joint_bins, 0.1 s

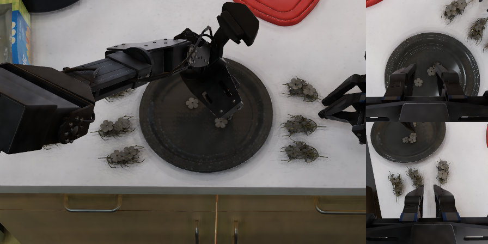R joints -5 52 5 73 49 -136, 476 -191 35, 22 71 -67, 95 -32 -2, 19. L joints -29 53 -14 -20 23 46, 508 -18 43, 32 -35 -88, -83 -55 -8, 37. Camera -1 -1 852, 48 5 -88, 3 -100 -4

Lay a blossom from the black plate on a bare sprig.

128 128 128 127 129 126 77 130 128 130 124 128 135 144
